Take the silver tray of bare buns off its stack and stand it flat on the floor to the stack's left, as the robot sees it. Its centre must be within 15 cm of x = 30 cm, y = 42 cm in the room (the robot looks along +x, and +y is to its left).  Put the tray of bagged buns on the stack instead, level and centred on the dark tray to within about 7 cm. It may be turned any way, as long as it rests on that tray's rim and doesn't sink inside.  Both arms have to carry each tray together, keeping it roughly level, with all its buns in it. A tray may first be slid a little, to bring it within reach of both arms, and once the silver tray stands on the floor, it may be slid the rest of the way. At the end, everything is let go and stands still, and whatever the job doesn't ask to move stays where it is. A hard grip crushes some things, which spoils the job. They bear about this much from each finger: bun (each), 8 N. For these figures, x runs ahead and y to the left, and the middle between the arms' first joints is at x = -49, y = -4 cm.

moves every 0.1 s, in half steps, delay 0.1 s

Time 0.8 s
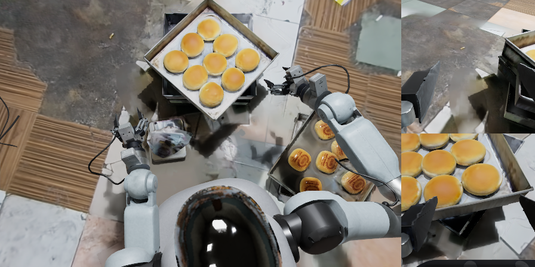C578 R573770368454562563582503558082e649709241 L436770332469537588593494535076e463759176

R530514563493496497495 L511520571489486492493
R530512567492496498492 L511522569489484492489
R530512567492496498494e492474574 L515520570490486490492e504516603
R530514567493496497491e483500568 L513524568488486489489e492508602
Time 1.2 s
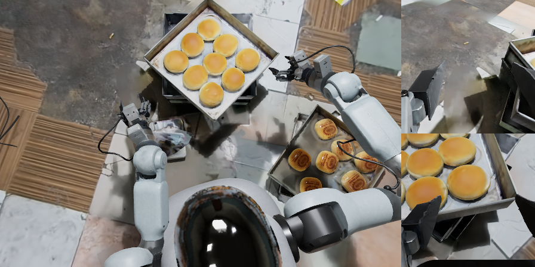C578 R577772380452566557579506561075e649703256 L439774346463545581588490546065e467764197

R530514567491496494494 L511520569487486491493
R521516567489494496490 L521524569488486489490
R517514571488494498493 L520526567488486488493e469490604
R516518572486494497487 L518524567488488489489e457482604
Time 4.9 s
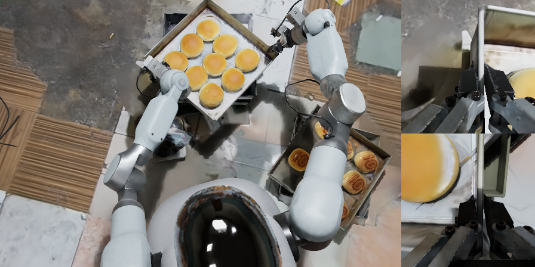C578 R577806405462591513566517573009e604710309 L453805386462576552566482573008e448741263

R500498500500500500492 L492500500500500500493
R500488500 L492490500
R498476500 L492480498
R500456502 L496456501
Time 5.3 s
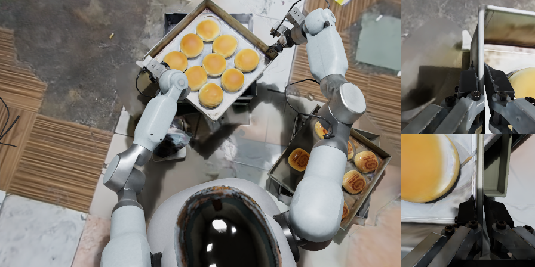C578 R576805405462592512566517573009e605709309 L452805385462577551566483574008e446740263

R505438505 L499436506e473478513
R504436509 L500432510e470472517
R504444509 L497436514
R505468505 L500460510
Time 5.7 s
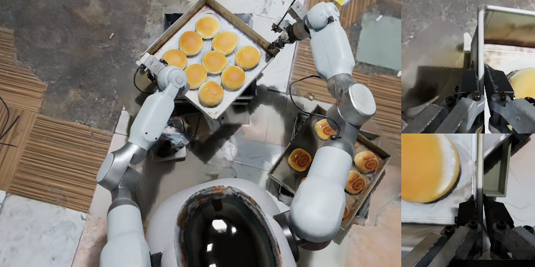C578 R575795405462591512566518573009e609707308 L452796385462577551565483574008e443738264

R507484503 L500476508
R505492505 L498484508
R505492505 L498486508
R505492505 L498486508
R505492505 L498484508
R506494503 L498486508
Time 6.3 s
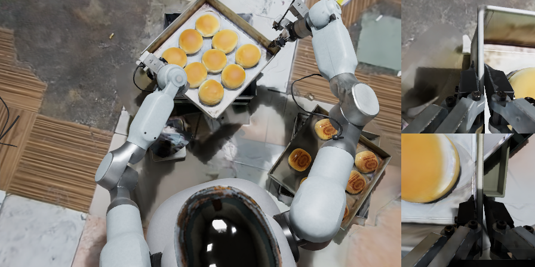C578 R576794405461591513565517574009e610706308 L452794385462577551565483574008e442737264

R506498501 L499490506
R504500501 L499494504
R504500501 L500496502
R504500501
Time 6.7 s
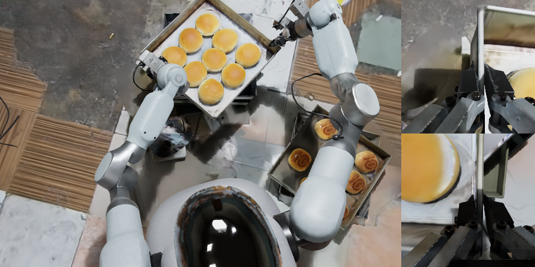C578 R576793405461591513566518573009e611706307 L452793386462577552566483573008e441737264

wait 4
R497500495 L495500495
R492500490 L488500489
R485502485 L481504484
R481504482 L480508480e467494490
R468502467 L466508465e451496478
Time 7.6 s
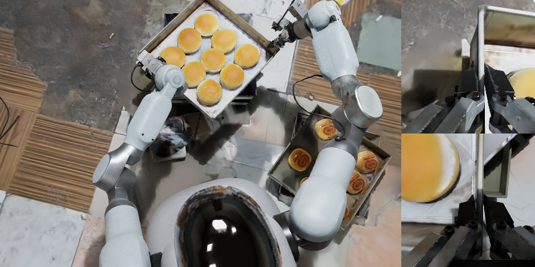C578 R574793403462591513566518573009e614704305 L450793384463576553566482573009e438737262

R454500456 L452504454
R448502445 L445506447
R452504442 L448512443
R450504441500498498492 L448510443
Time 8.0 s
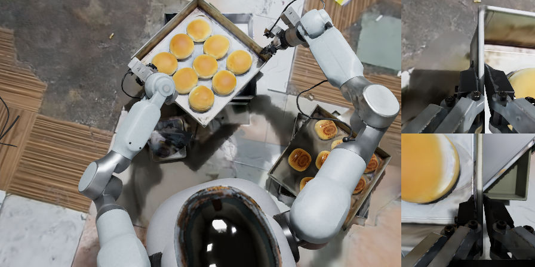C578 R564793394461591514567518572009e621696303 L440792376462576553566482573009e428738255

R448502443 L446508445
R448502441 L446508443498500500493
R446500445 L446508445
R446502445e504468501 L446508445
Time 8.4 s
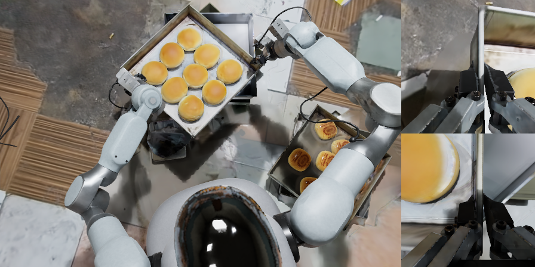C578 R554793384461591514567518572009e625688301 L430792366462576553566482573008e418738244

R448502443e504472501 L446506445
R448500443 L446506445498500500493
R446500443 L443506446
R444502442498500500492 L443506446
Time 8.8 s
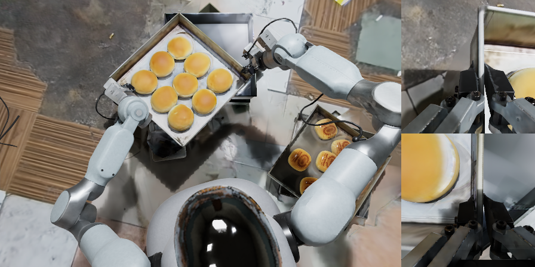C578 R544793374461591514567517572009e626684301 L419792356463576554567482572008e410737233

R444502442e495488505 L444506444
R446502443e492484509 L444508444
R444502444 L442506444498500500493
R442502444 L439506445
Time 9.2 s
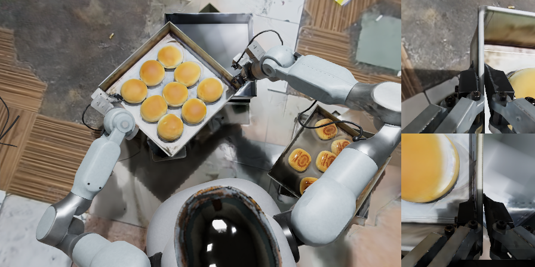C578 R534793363461591514568518571009e626683302 L409792347463576554567482572009e402734222

R442502442 L440506443e473482438
R444502442e482488517 L442506444e477482439
R442502442e475482522 L440506443
R444500442500498498492 L440506443
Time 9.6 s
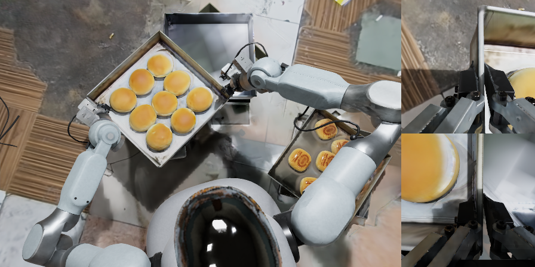C578 R523793353461591514568518571009e623683304 L399792337464576554568482571009e397729211

R444502442 L440506443498500502493
R442502442 L440506443
R442502440e467494524 L440506443
R442502440e462490525 L440506443
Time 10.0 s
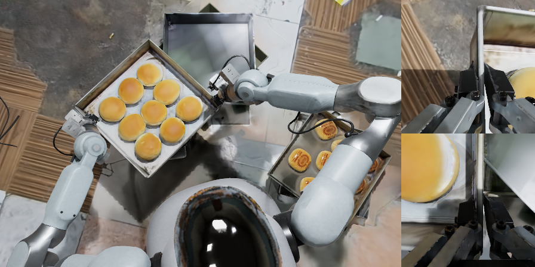C578 R513793343462591515568517571009e618682308 L388792327464576554569482570009e392721200

R444502440500500500492 L440506443
R444504440 L440508443e487460451
R442506440 L440510443e489460451
R442506440 L440512443
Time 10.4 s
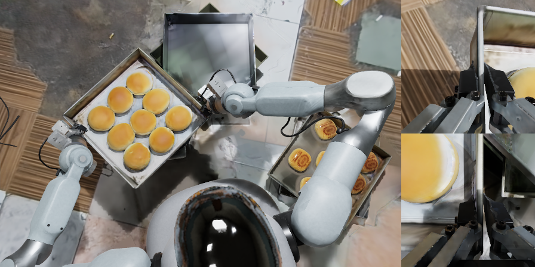C578 R503794333462591516569517570009e611683312 L378793318464576554569482570009e388712191

R442506440 L438512443
R443508438 L438516443498498500492
R441510438 L438518443
R443512438 L438520441
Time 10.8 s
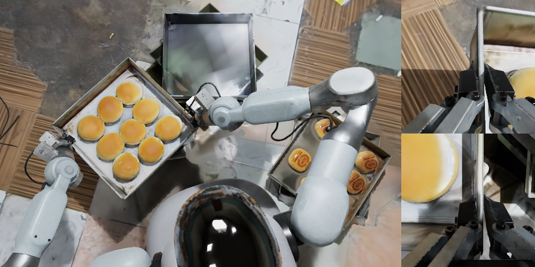C578 R492795323462591516569517570009e602687316 L368794308464576555569482570009e386701184

R443514438 L438520441
R443516438 L438522443
R443518438 L438524443
R443520438 L438530441
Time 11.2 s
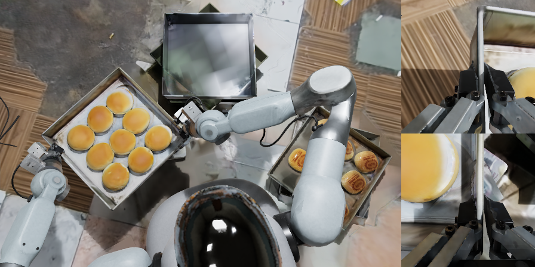C578 R482798314462591516569516570009e592693319 L357797299464576555569482570009e385692181

R443524438498500502493e443554501 L438532441496498499492
R445526438e445560498 L440534441
R445528438 L440536441
R446530441 L442542442
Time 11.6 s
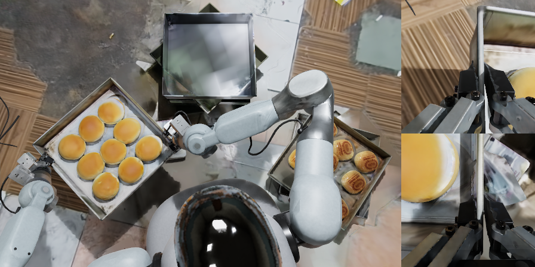C578 R473804304462591516570517570009e581702319 L348802290465576555570482569009e384687180

R446532443 L440542441
R446534443 L440544441
R448536441e445560479 L442546442
R448536441e450566472 L444546442
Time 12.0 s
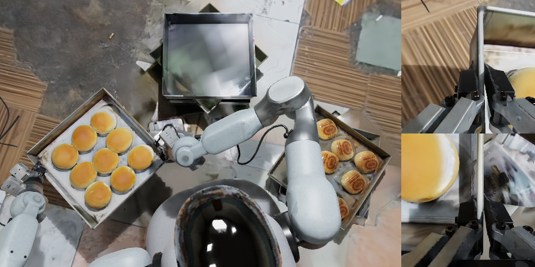C578 R464811296462591517570516570009e570710317 L339810282465576555570482569009e384688179

R449534439 L442544442
R446534441 L442544444500498500492
R448536441498500502493 L442546444e510538490
R452544442e457564457 L446552445e514550489
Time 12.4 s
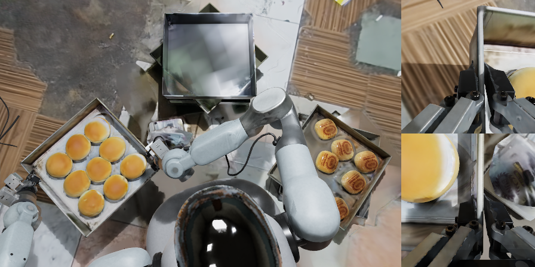C578 R455819287462591517570516569009e561721312 L330818274466576556571482568009e386694179

R455548446e467570451 L449556449
R462556454 L457562457
R469560461 L462564464
R481564472e488552455 L474570475
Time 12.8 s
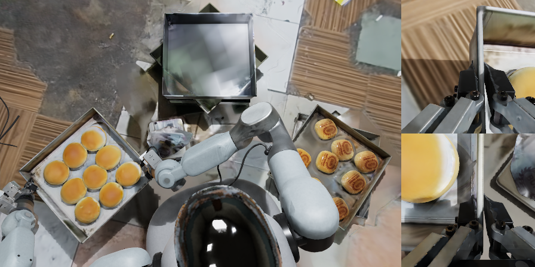C578 R449830281462591517570516569009e556732304 L324829268466576555571482568009e389706179

R488568477e501556451 L481574480
R492570480 L487574485
R491568482 L485572485
R491538482 L485542485
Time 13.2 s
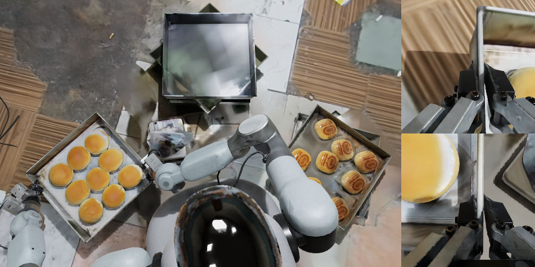C578 R448845281462591517570516569009e555740297 L323844268466576555571482568009e393719183

R491534482e501532465 L485536483
R487534481e502536460 L482538486
R494540480 L487544483
R492524480 L487526481
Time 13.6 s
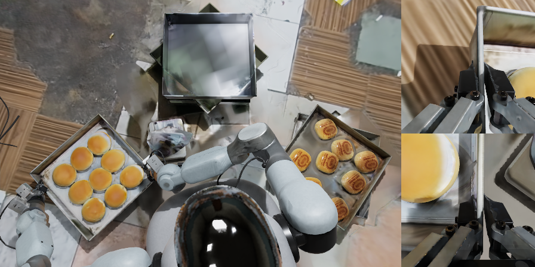C578 R449853281463591517570516569009e555744292 L324852268467577555571482569009e397726188

R487516483 L483516484
R489516484e499520473 L484518487
R491516482e502522470 L487520485
R492512480 L487516483
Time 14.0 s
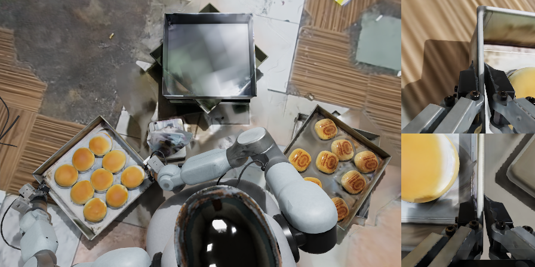C578 R448857281462591517570516570008e555746289 L324856268466576555570482569009e399731192

R489508482 L487512485
R489508484 L485512485
R489510482 L485512485
R489510482e499516475 L485512485
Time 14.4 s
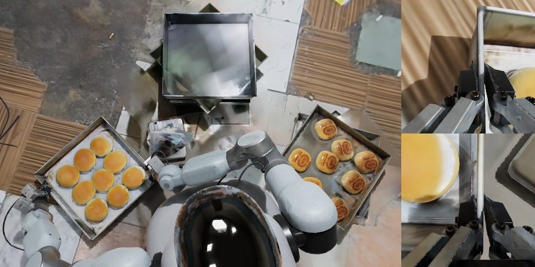C578 R449860281462591517570516569008e555748286 L324859268467577555570481569009e400733195

R489504482498498502523e500514478 L485506483500496502522
R490498480496500501523 L485500483500496502522
R489496482496500501520 L489502482498496502519
R492496480498498502508 L499510484498498500508
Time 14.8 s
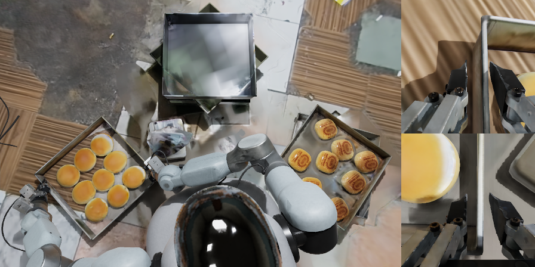C578 R448860281462591517570516569029e556750284 L321858267465576555570483569028e401734197

R492496480 L505510487
R492496480 L503508486
R493498484 L502506492
R494498489 L501502496
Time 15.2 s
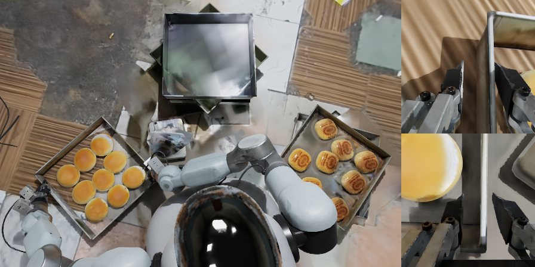C578 R448860280462591516570517570030e556750284 L321859266465576555570482569030e401734197

R497500493
R499500496
hold
hold
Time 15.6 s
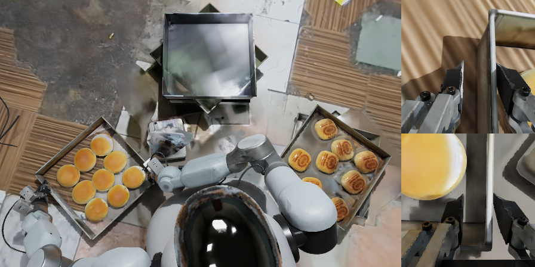C578 R447860279462591516570517570030e556750284 L321859266465576555570483570030e400733195

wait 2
R504488503 L502484500
R507476505 L504470503
R509454514 L507442507
R513440519 L512424511
R509428516e539498510 L536436505498502498500
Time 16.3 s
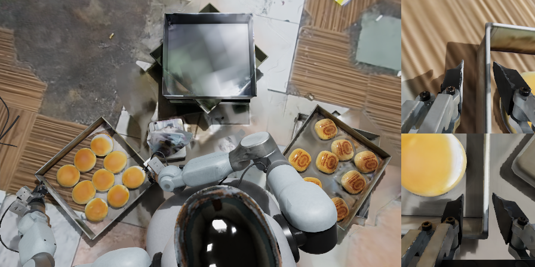C578 R449853280462591516570517570030e559749286 L320849264463576553569484571030e397725187

R508424510e538502503 L559464499497504495500
R506440503 L560486497497504493500
R513442509500504502500 L553490492497504495506
R526438515 L552492486494502497506
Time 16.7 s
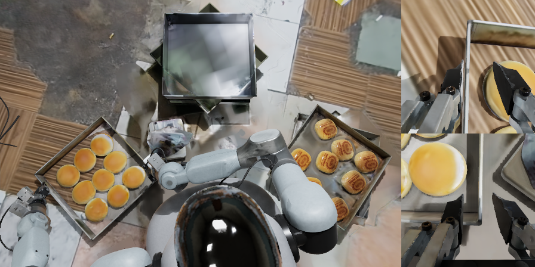C578 R452840281462591516570517569030e566748288 L329844263466578552569484570031e393715179

R521446516 L547498487497502495505
R527456519504504503500e538498501 L555498488497502495506
R540460524504508501500e549500497 L561498479495502495505
R549462522502508500500 L572500477493504495500e498472477
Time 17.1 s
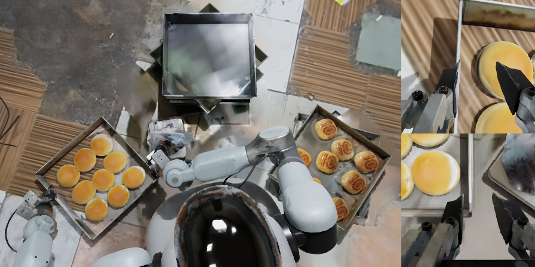C578 R458831284462591519572516567030e573746290 L340844258468581549569485570038e391709176

R546468523504508503500 L572500475493504495506e498474479
R552476528506508503500 L574498478495502495505
R554480527504508503500 L569498479495502495500
R554484527504510501500 L574500478493502495506
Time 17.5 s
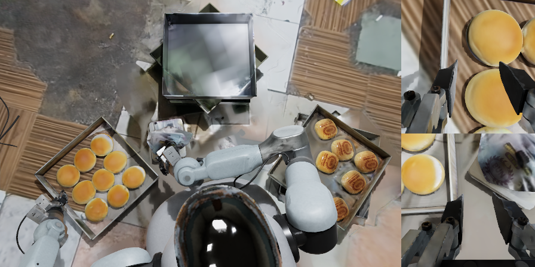C578 R468826289462590522575516564030e584744290 L353844252471585545570486570043e390703173

R555486531506510501500e556494486 L572500473493502495505
R553490529504510503500e556494482 L574500474493504493500
R556492527504510503500 L573500471493502495506
R555490529506510501500 L570500473493502495506
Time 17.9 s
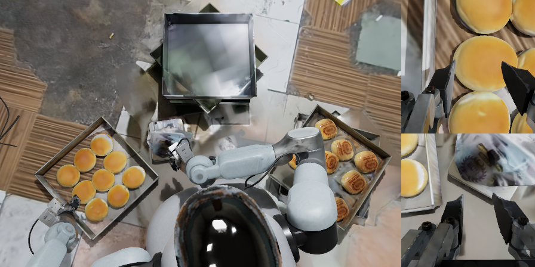C578 R478824294462588528580516559030e595742288 L366843246474588540570488570049e389698172

R554490527504508501500 L574502474493502493500
R555490529504508501500 L569500473493502495506
R557490532506510501500e555484480 L570500473493502495505
R555492529506510501500e551486477 L572500473493502495500
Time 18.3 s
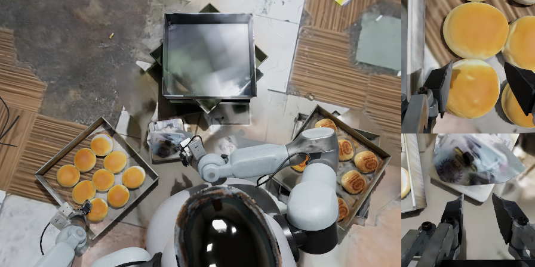C578 R489822300464587533583514554030e605739287 L380844241478591536570489570056e388695172

R554492525504510503500 L572500473493502495506
R557490530504510501500 L572500473493502495505
R557490530504510501500 L570500473495502495500
R553490529506510501500 L570498473495502495506
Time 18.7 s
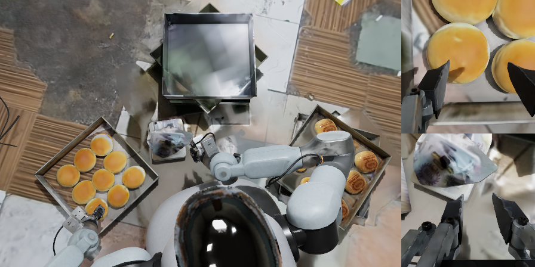C578 R500821304465586538586514549030e614735283 L393844235481593532571491570061e388695171

R557490530506508501500 L571500471493502495505
R556492527504508501500 L572500473493502495500
R557490532504510501500e544478474 L572500473493502495506
R555490529506510501500e542480472 L572500473493502493505
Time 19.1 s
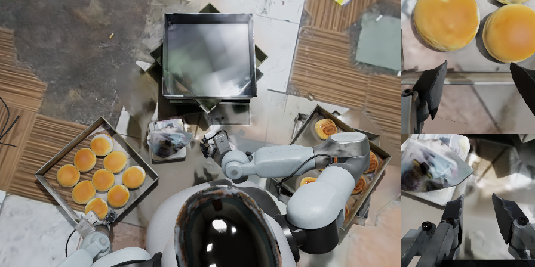C578 R510819310466584542589513544030e623729281 L406844228484595526571492570066e389696170

R558492528506510499500 L570500475493500493500e514514480
R556492527504508499500 L566510476495500495505e519528473
R555490529504508501500 L565520478495502495500
R559490530506510501500 L546538484494502497500
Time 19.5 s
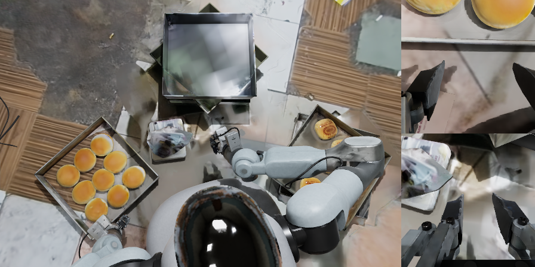C578 R521817315469583547591512539030e630724277 L419846223488597522571493570072e393701166

R560492526506510499500 L528554493
R564492525504510499500 L497562506
R570492528504512499500 L484564511
R559492524504510499500e529474475 L479548514
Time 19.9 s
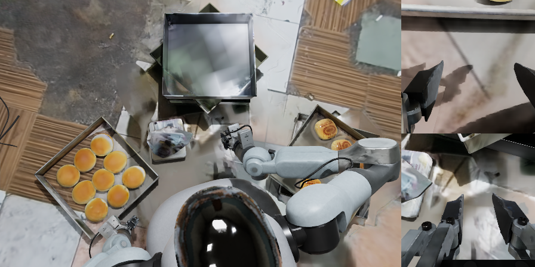C578 R534816320473581552594511532030e636717274 L423857223489597521571493570072e397710164

R557494521504508499500e528474473 L471528523
R565492523506510501500 L461516533
R559494522504510499500 L462510537
R560494518504510499500 L467504532
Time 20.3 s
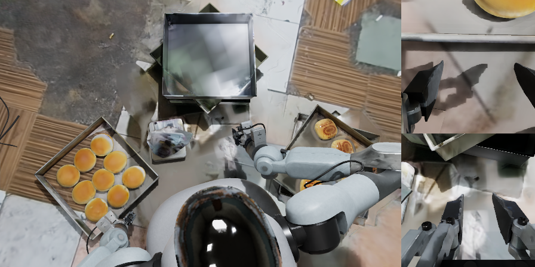C578 R545815323476580556596511526030e641711270 L417861228488597521571494570072e399715165

R565492521506510499500 L470502531
R562496518505508497500 L472500529
R556496517502508498500 L464500528502502502500
R558494515504510501500 L448498535503506505500
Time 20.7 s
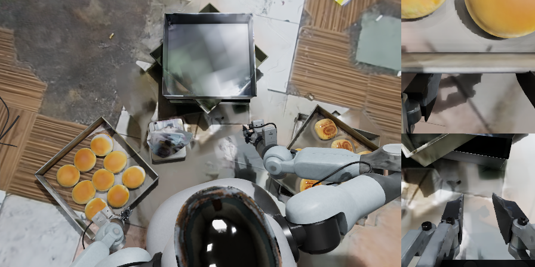C578 R555814326479578559597511521030e645704268 L415862231490598520572493569073e399716167

R568496517504510499500 L426496547507510507500
R567498513503510496500 L415494551508512510500e494498509
R566496515505510497500 L415494551508512510500e497502507
R565496513504510499500 L418496553506512509500
